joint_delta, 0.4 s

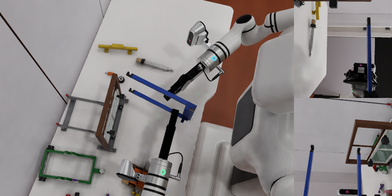R joints -20 104 63 83 -44 55 -43, 258 -60 180, 54 84 -10, 2 -12 -99, 15. L joints -38 -89 4 -57 -32 -75 73, 226 -8 190, 1 -100 0, 0 0 100, 6. Camera 227 260 949, 11 -36 -93, -96 -29 0

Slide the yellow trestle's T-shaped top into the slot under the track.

R542395512580415377553499 L485616506283478657532494
